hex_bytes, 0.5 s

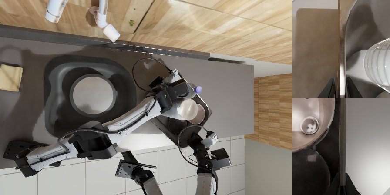R 516 631 -199, 36 81 45, 75 4 -67, 4. L 318 637 73, 39 84 37, 73 -5 -68, 13. Camera 719, 35 94 0, 94 -35 0

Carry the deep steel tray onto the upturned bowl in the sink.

800800800800800800FFF80180A801800800800DDB
